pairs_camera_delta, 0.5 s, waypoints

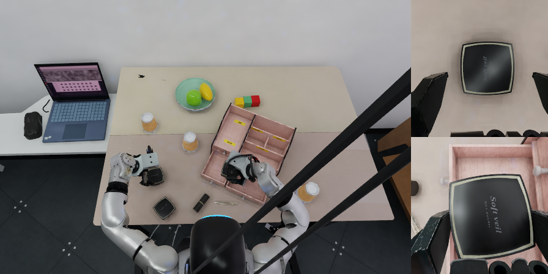R 99 125 938, -55 10 83, 45 -81 39, 69. L -209 138 959, 40 33 85, 26 85 -45, 82. Camera 977, 2 -47 -88

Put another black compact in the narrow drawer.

R: position x=+34 y=+7 z=+5 rotation rx=+1.4 ry=+0.7 rz=+2.5 grip=-16 | L: position x=+0 y=-1 z=+0 rotation rx=+0.1 ry=+0.0 rz=-0.1
